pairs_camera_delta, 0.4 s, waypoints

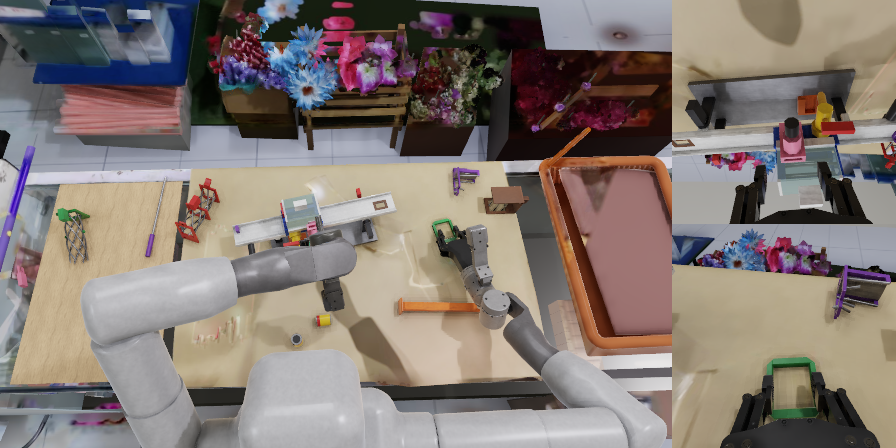R 297 22 1181, -22 -67 71, 97 -23 8, 36. L -37 36 1009, -10 -5 99, -97 21 -9, 50. Camera 1125, -1 -40 -92

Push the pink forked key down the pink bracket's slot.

R: position x=+0 y=+0 z=+0 grip=+1 | L: position x=-10 y=+2 z=+7 rotation rx=-15.2 ry=+12.8 rz=-11.0 grip=+1
